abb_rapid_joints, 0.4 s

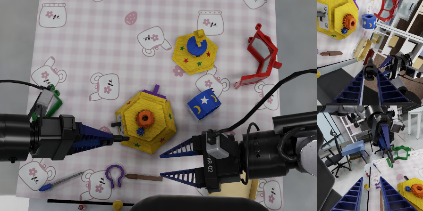R joints -13 -57 25 -129 -117 52 -143, 200 5 226, -11 97 -20, 95 4 -30, 37. L joints 2 90 -13 -126 143 43 68, 251 128 215, 11 -86 -49, 39 -41 82, 26. Camera 162 15 968, 21 1 -98, 3 -100 0
T_ROB_R: MoveAbsJ [-12.7,-57.1,24.6,-129.1,-117.4,52.4,-143.0], vmax, fine, tool0;
T_ROB_R: g_MoveTo 37.4;
T_ROB_L: MoveAbsJ [2.2,89.9,-12.9,-125.9,143.2,43.4,68.3], vmax, fine, tool0;
T_ROB_L: g_MoveTo 25.6;

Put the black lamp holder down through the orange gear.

T_ROB_R: g_MoveTo 38.5;
T_ROB_L: MoveAbsJ [-26.4,94.9,-27.1,-130.9,121.5,46.0,33.6], vmax, fine, tool0;
T_ROB_L: g_MoveTo 0.0;
